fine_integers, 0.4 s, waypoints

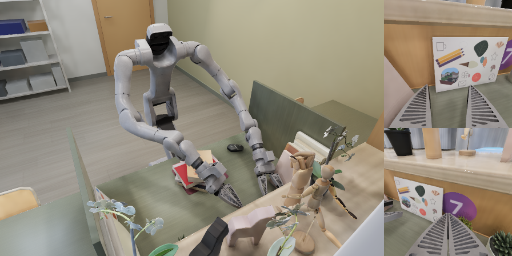R 633 8 114, 78 38 -50, 43 -90 -1, 0. L 629 236 46, 86 -25 -44, -25 -97 6, 88. Base. Camera 1090 -468 948, -73 39 -56, 47 88 0
63254,838,11401,-24750,-5594,-14246,0,62892,23618,4643,25106,-2707,15496,8825,0,0,0

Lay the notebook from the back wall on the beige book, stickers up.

63525,920,11401,-24750,-5594,-14246,0,63339,23604,5043,25106,-2707,15496,8917,-3,5,2
